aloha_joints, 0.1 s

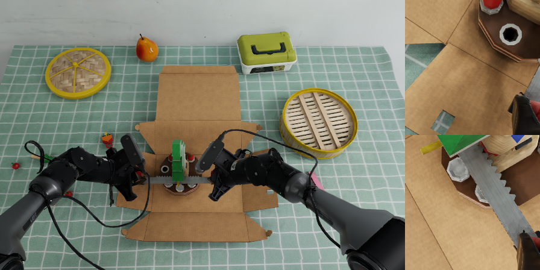R joints 35 96 -57 22 31 -39, 290 -37 82, 24 42 -88, 85 -52 -2, 17. L joints -9 87 -47 -38 42 80, 291 160 82, 22 -45 -87, -88 -47 2, 17. Camera 0 -3 851, 47 0 -88, 0 -100 0
[-0.155, 1.510, -0.822, -0.671, 0.732, 1.388, 0.17, 0.617, 1.675, -1.002, 0.392, 0.539, -0.684, 0.17]

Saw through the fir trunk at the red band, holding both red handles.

[-0.236, 1.525, -0.843, -0.640, 0.683, 1.297, 0.00, 0.556, 1.646, -0.954, 0.460, 0.534, -0.808, 0.00]
